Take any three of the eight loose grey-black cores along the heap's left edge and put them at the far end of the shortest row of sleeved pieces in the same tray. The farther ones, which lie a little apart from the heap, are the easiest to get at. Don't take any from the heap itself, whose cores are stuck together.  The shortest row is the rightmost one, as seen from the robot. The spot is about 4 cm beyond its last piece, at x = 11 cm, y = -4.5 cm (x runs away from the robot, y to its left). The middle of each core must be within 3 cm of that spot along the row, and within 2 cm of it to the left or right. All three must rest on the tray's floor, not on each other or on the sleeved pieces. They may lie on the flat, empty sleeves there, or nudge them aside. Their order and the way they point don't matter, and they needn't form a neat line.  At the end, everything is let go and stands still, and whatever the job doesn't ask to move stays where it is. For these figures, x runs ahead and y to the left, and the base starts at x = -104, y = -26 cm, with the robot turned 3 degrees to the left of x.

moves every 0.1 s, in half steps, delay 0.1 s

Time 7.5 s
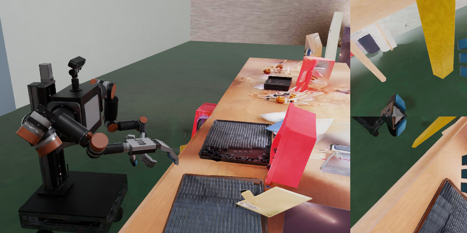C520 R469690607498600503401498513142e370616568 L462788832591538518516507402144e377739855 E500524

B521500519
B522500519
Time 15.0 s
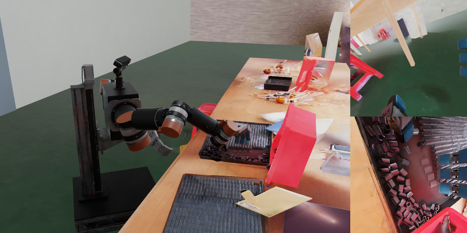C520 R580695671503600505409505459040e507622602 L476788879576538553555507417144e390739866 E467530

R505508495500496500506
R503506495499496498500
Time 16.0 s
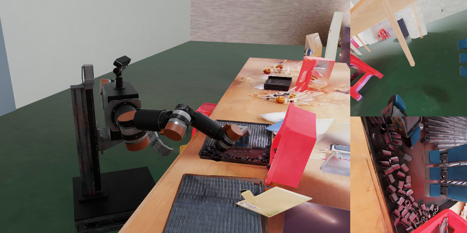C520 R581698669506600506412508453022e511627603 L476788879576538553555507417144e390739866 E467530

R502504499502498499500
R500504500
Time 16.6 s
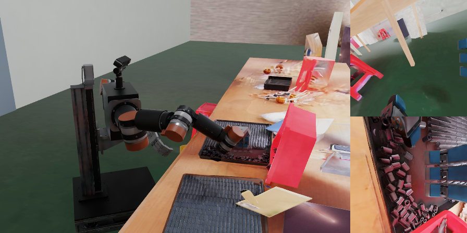C520 R581699668507600507414509450022e512629604 L476788879576538553555507417144e390739866 E467530

R500504500
hold
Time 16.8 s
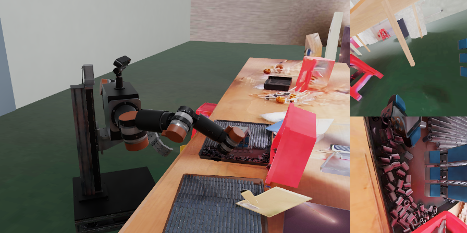C520 R582700668507599508414510449022e513630605 L476788879576538553555507417144e390739866 E467530

hold
hold
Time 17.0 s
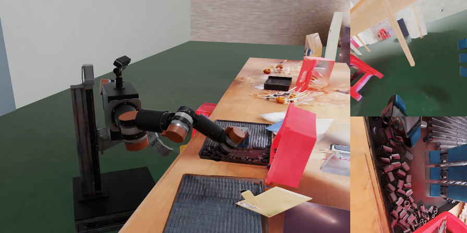C520 R581700668507599508414510449022e513630605 L476788879576538553555507417144e390739866 E467530

hold
R511504503
R521510507
R523514508
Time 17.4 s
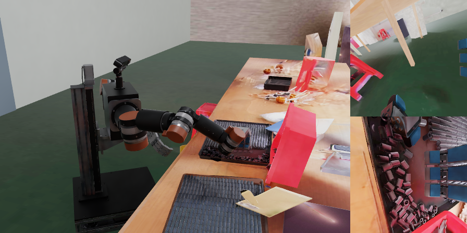C520 R584701669507599508414510449022e515632606 L476788879576538553555507417144e390739866 E467530

R516510504
R511516503
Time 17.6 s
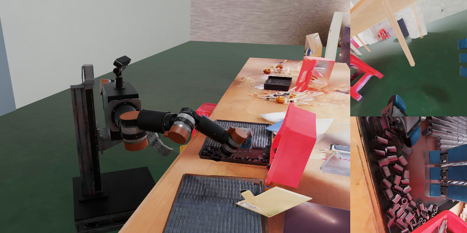C520 R586702669507599508414510449022e516633608 L476788879576538553555507417144e390739866 E467530

R512522505
R509518504
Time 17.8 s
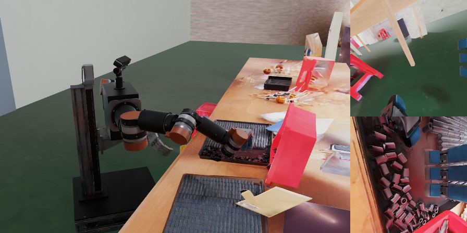C520 R587704670507599508414510449022e517635609 L476788879576538553555507417144e390739866 E467530

R504514501
R500512500
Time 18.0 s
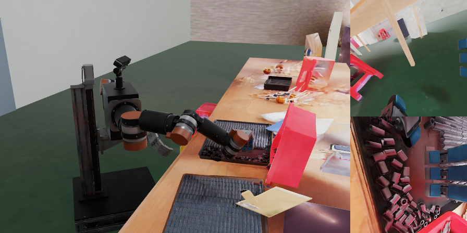C520 R588705670507599508414510449022e518636610 L476788879576538553555507417144e390739866 E467530

R500510500
R500508500
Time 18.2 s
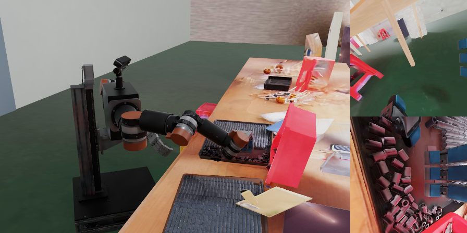C520 R588706670507599508414510449022e519637610 L476788879576538553555507417144e390739866 E467530

R508504506
R515502510
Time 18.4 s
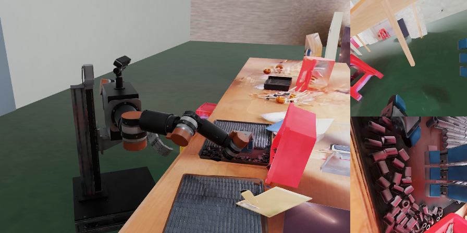C520 R588707670507599508414510449022e519638610 L476788879576538553555507417144e390739866 E467530

R516502512
R516502512
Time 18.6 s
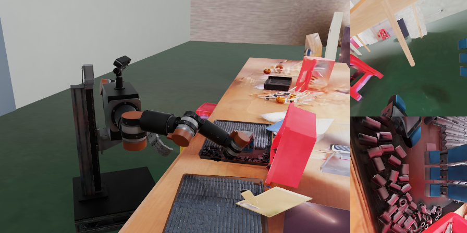C520 R590707672507599508414510449022e520639612 L476788879576538553555507417144e390739866 E467530

R518502512
R518502512
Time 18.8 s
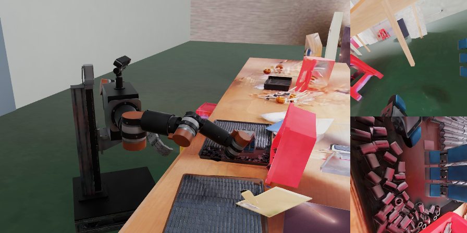C520 R592707673507599508414510449022e521640614 L476788879576538553555507417144e390739866 E467530

R508496506
R501492502
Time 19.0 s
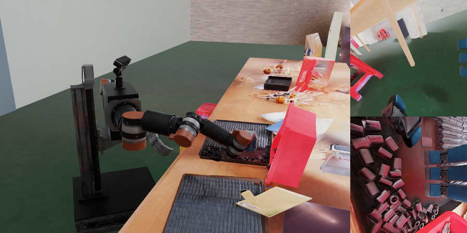C520 R593707674507599508414510449022e522640615 L476788879576538553555507417144e390739866 E467530

R500488500
R502484499
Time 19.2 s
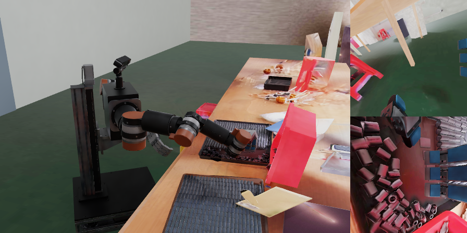C520 R593705674507599508414510449022e521640615 L476788879576538553555507417144e390739866 E467530

R477472492489502511500
R452464484478502525500
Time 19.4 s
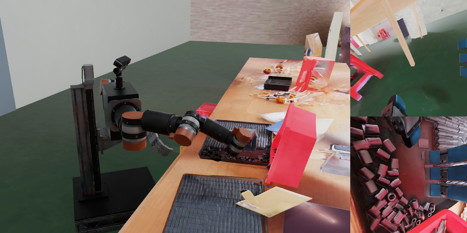C520 R591703673502600504414504450022e519635614 L476788879576538553555507417144e390739866 E467530

R472472489487500514500
R498490499
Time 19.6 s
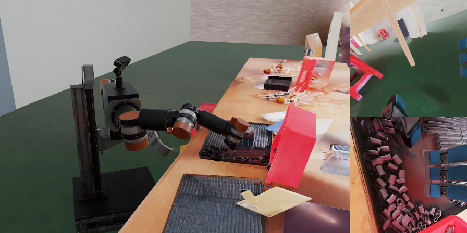C520 R587700672496600499414496450022e517630614 L476788879576538553555507417144e390739866 E467530

hold
hold
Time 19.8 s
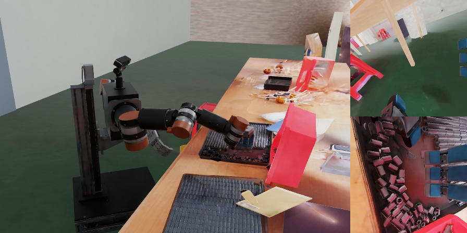C520 R587700672496600499414496450022e517629614 L476788879576538553555507417144e390739866 E467530

R504512499
R506524498501502498500
R504518501
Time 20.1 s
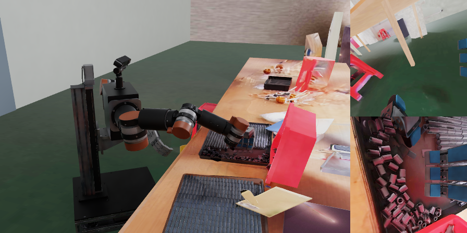C520 R588702672497600499413497450022e518630614 L476788879576538553555507417144e390739866 E467530

R502516499
R502524499499502498500
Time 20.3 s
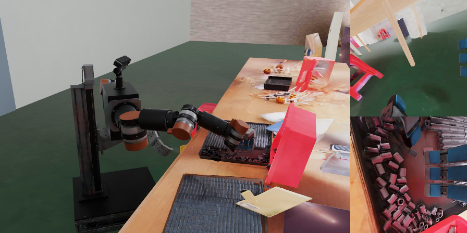C520 R588704672497600499413497450022e518632614 L476788879576538553555507417144e390739866 E467530

R500528500
R500516500
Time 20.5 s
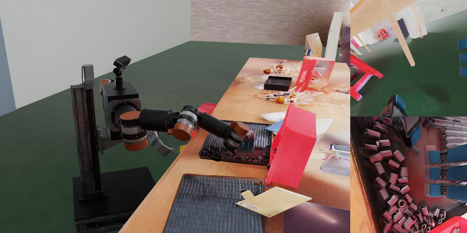C520 R588707672498600499413498451022e519633614 L476788879576538553555507417144e390739866 E467530

R500512500
R500516500
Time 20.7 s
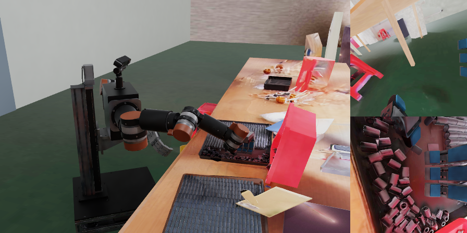C520 R588708672498600499413498451022e519634614 L476788879576538553555507417144e390739866 E467530

R500514500
R500510500
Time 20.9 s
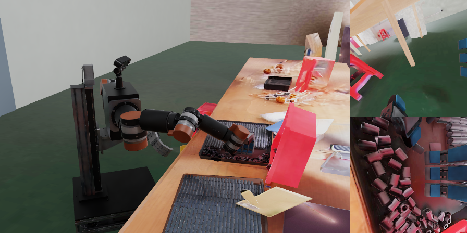C520 R588710672498600499413497451022e519635614 L476788879576538553555507417144e390739866 E467530

R500506500502500499490
R500504500502500499490
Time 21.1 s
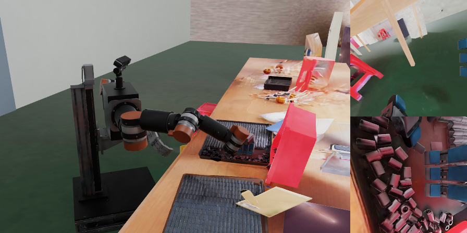C520 R588710672498600499413498451016e520636614 L476788879576538553555507417144e390739866 E467530

R499504498500500500494
R499502498500500500493
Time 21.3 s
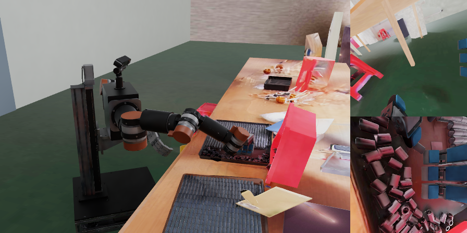C520 R588710672498600500413498451007e520636614 L476788879576538553555507417144e390739866 E467530

R500498500
R500496500500500500505
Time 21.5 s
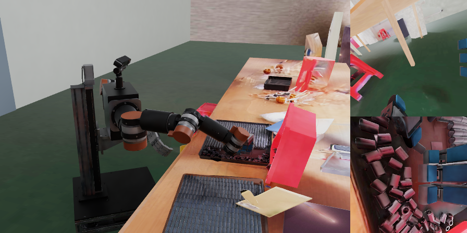C520 R588710672498600500413498451004e520636614 L476788879576538553555507417144e390739866 E467530

R500488500500500500505
R500482500500500500505
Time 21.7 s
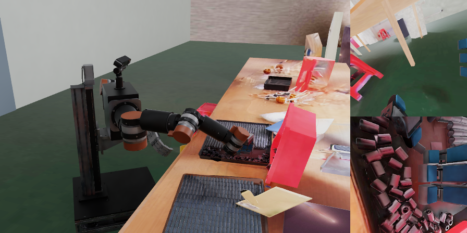C520 R588709672498600500413498451005e519635614 L476788879576538553555507417144e390739866 E467530

R506480513503516495500
R511478526505530488500
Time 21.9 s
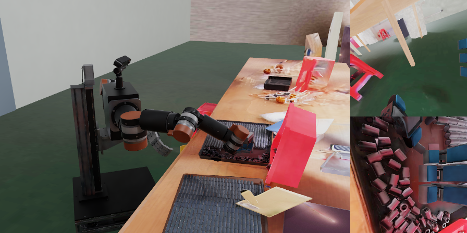C520 R589708673500600500410500456005e518632612 L476788879576538553555507417144e390739866 E467530

R508472535509534489500
R509470539510534491500
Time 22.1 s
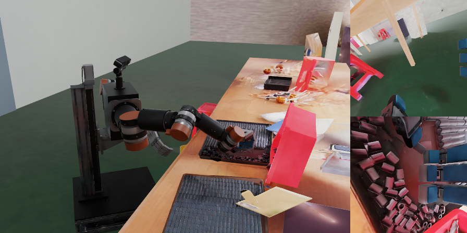C520 R591705677506600503405507468005e515630609 L476788879576538553555507417144e390739866 E467530

R502482522505516496500
R497496505
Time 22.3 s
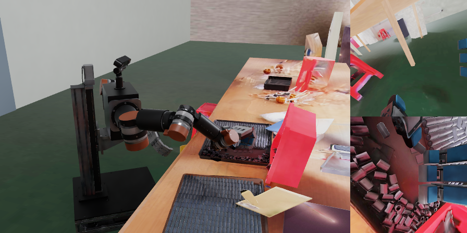C520 R591703680508600505403508476005e514629607 L476788879576538553555507417144e390739866 E467530

hold
hold
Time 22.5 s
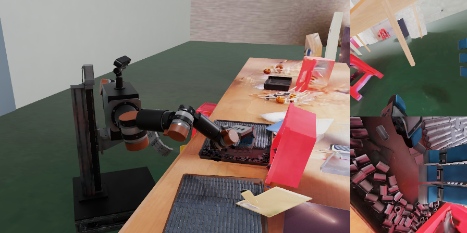C520 R591703679508600505403509476005e514628607 L476788879576538553555507417144e390739866 E467530

hold
R505502511
R508506523500502500500
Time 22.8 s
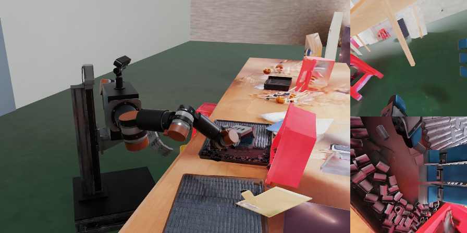C520 R592703680508600505403509476005e514629607 L476788879576538553555507417144e390739866 E467530

R509506525
R504504515500502500500
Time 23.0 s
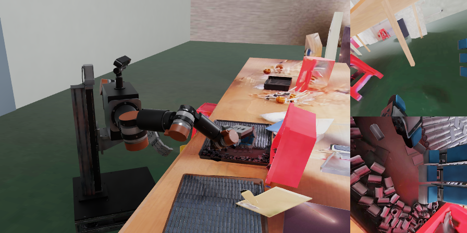C520 R593703683508600504403509477005e515629609 L476788879576538553555507417144e390739866 E467530

R503508512501504498500
R504512515
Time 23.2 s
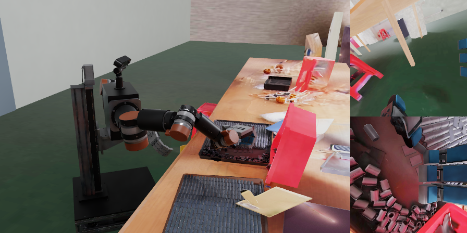C520 R593704684509599504403510478005e516630609 L476788879576538553555507417144e390739866 E467530

R501516510
R501514504
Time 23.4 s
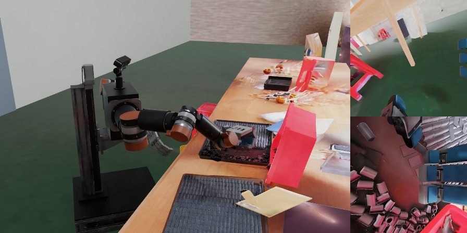C520 R594706685509599505403510478005e517631610 L476788879576538553555507417144e390739866 E467530

R500510500
R500506500
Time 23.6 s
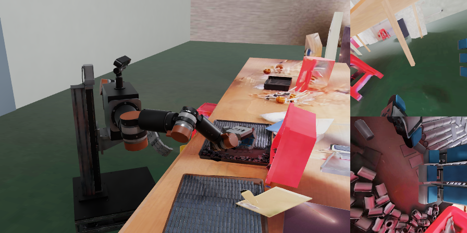C520 R594707685509599505403510478005e517632610 L476788879576538553555507417144e390739866 E467530

R500502500500500500511
R500500500500502500511
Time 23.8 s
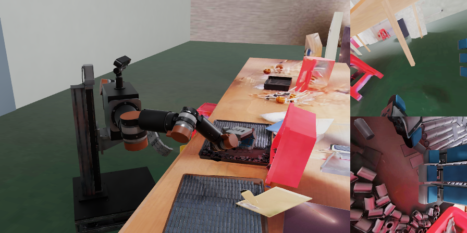C520 R594707685509599505403510478011e517632610 L476788879576538553555507417144e390739866 E467530

hold
hold
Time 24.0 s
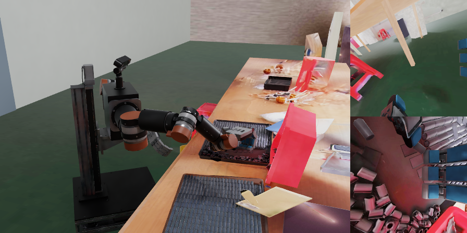C520 R594707685509599505403510479014e517632610 L476788879576538553555507417144e390739866 E467530

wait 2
R500500500500500500510
R500498500500500500510
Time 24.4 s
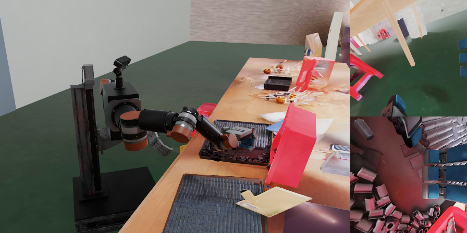C520 R594707685509599505403510479017e517632610 L476788879576538553555507417144e390739866 E467530

R500494500500500500505
R500490500
